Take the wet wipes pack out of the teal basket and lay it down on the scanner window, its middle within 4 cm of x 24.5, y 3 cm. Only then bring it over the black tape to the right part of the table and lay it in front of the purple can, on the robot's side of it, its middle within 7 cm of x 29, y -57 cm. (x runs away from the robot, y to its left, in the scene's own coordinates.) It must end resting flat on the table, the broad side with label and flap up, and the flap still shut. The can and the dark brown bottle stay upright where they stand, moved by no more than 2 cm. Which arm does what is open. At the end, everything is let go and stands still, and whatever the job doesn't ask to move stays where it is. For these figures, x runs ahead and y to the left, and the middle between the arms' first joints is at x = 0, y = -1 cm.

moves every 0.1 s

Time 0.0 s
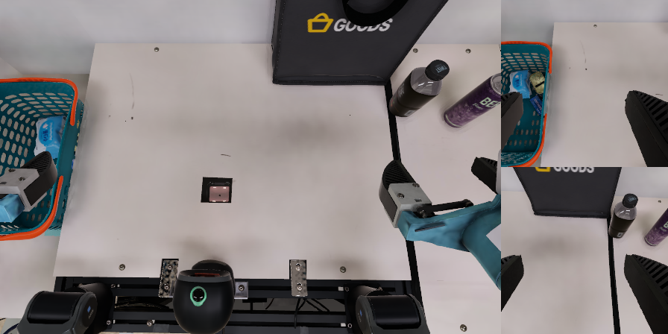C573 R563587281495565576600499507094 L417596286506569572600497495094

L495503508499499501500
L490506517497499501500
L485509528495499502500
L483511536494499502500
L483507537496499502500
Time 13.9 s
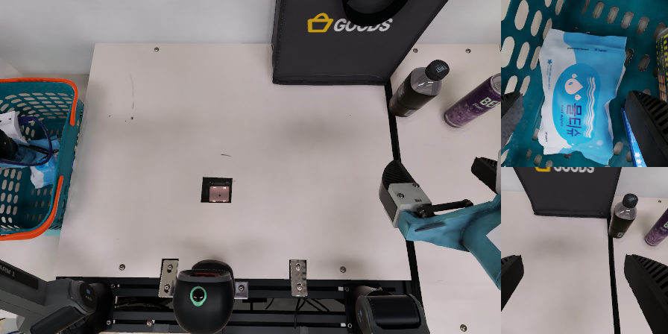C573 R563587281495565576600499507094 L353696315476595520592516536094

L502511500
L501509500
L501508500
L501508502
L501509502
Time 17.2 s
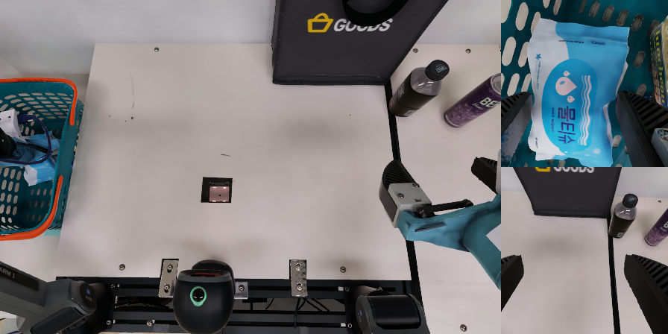C573 R563587281495565576600499507094 L354692315476595519592516535076

L503435489499502500490
L503429488499503500490
L502425489499504500490
L503423490500504500490
L504422490500504500490
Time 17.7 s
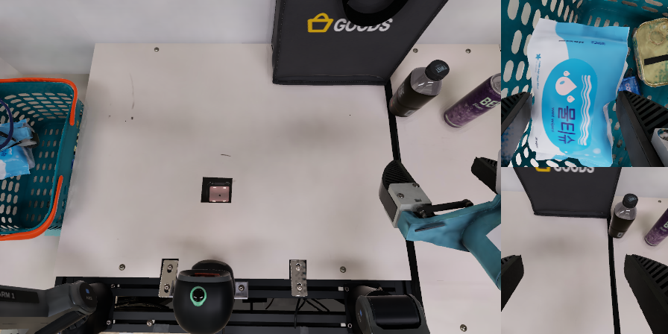C573 R563587281495565576600499507094 L355665312478596519594516529076

L514425488500505500490
L523429486500505500490
L533446486500505499490
L541461488500506499490
L544472489501506499490
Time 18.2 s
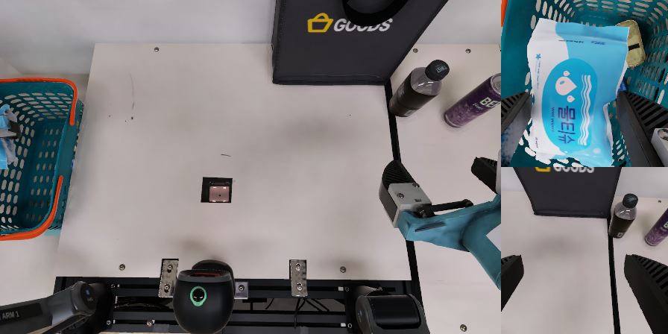C573 R563587281495565576600499507094 L364643309479595522596516522076

L531481491501503499490
L532489490500502499490
L537493489500503499490
L544495488500504499490
L533495489
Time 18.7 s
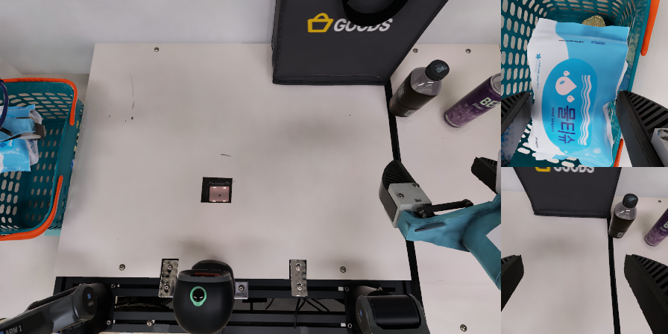C573 R563587281495565576600499507094 L380640308483596524598513515076

L531495489500502500490
L534495488500502501490
L540496488500503501490
L529496489
L529497489500501500490
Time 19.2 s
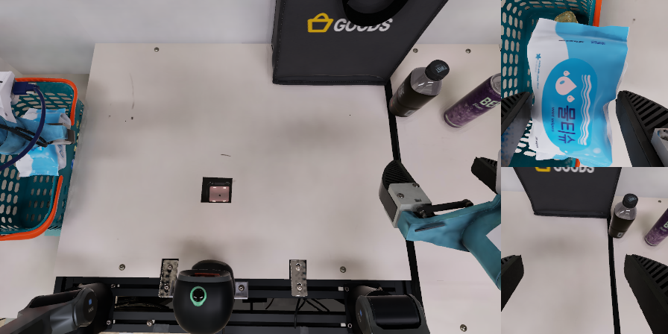C573 R563587281495565576600499507094 L394640306485596525599513511076

L532497488501502500490
L539498488501503500490
L528497489
L527497490501501500490
L531498489501501500490
